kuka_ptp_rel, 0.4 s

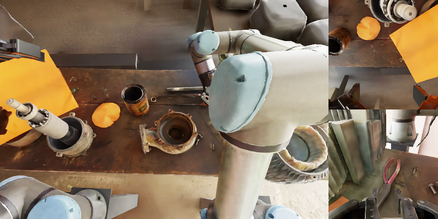R joints 96 -55 89 -70 -109 -8, 414 -217 69, -74 -39 -55, -43 90 -6, 31. L joints 73 -125 112 -105 -81 -14, 381 373 417, 48 2 -88, 0 100 3, 87. Camera 81 -8 755, 43 4 -90, 4 -100 -3

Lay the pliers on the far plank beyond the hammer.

R: PTP_REL {A1 -5.54, A2 -1.23, A3 6.37, A4 -4.07, A5 4.87, A6 3.65}
R: GRIP(31.0)
